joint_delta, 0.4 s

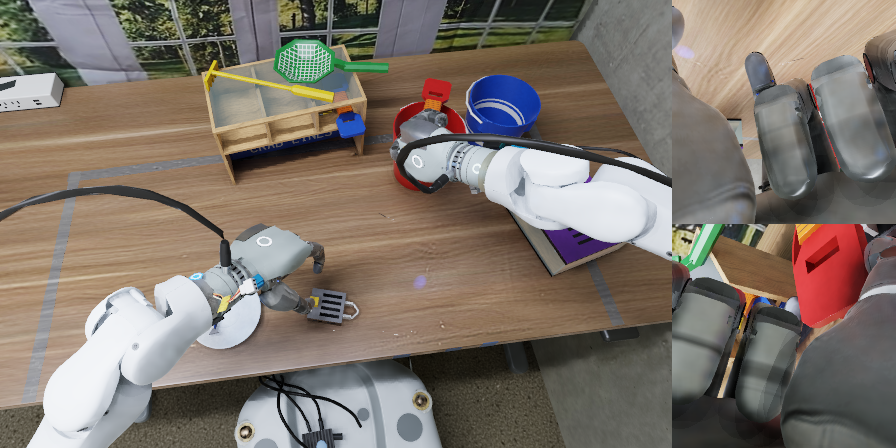R joints -24 -73 -47 -120 -97 23 10, 608 -221 178, 84 -38 -40, -41 -91 0, 48, tips -62 -134 235, -58 -194 236, -23 -143 136, -2 -144 133, 17 -150 125. L joints 61 41 21 -134 44 -1 -46, 389 12 132, -5 -17 -98, 95 -31 0, 40, tips -81 138 220, -81 190 222, -45 148 126, -24 151 123, -4 157 116. Camera 158 3 772, 46 -6 -89, -15 -99 -1

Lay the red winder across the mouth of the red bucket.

R485513486518475480490458t500501500i500501500 L500500500500500500500499
